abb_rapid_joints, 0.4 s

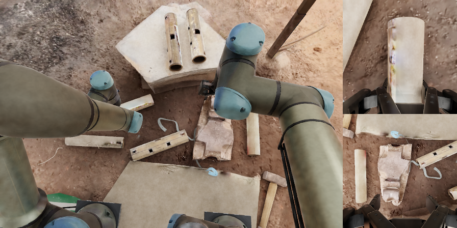R joints 81 -90 119 -120 -91 -8, 461 -171 132, 0 0 -100, 0 100 0, 87. L joints 76 -52 126 -161 -87 49, 476 270 -150, -4 8 -100, 88 47 0, 57. Camera 161 -45 796, 33 5 -94, 8 -100 -2
T_ROB_R: MoveAbsJ [81.1,-89.7,118.6,-119.5,-90.8,-8.4], vmax, fine, tool0;
T_ROB_R: g_MoveTo 87.0;
T_ROB_L: MoveAbsJ [76.4,-51.9,125.7,-160.8,-86.9,49.1], vmax, fine, tool0;
T_ROB_L: g_MoveTo 57.5;

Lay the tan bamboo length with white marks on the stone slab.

T_ROB_R: g_MoveTo 87.6;
T_ROB_L: MoveAbsJ [79.1,-65.2,125.3,-147.3,-87.7,50.5], vmax, fine, tool0;
T_ROB_L: g_MoveTo 17.5;
